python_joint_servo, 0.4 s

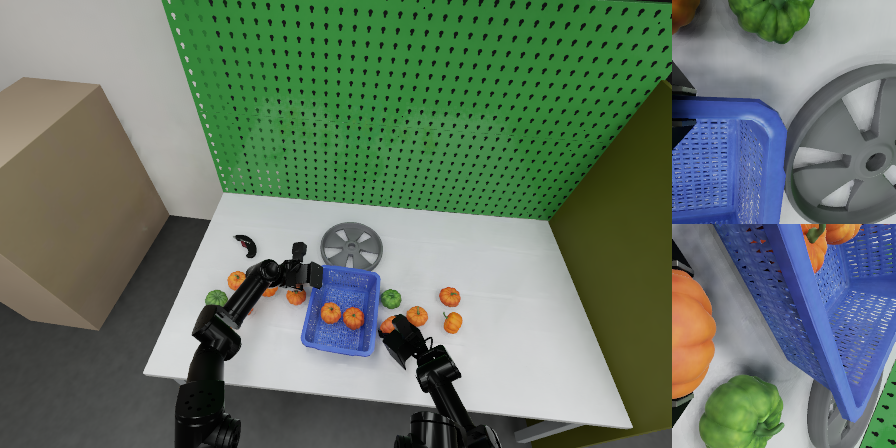R joints -2 -36 26 -90 -12 15 21, 486 -211 32, 67 48 -56, 67 -72 18, 79. L joints -51 22 -45 -55 96 57 29, 597 89 104, 31 -41 -86, -7 -91 41, 16. Camera -78 -29 1280, 64 4 -76, 10 -99 3
right.servo_j([-0.027, -0.629, 0.447, -1.579, -0.206, 0.265, 0.369])
right.gripper.move(0.079)
left.servo_j([-0.889, 0.387, -0.786, -0.956, 1.681, 0.993, 0.506])
left.gripper.move(0.016)

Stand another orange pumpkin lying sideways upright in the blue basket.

right.servo_j([-0.015, -0.644, 0.436, -1.624, -0.215, 0.295, 0.367])
right.gripper.move(0.039)
left.gripper.move(0.000)
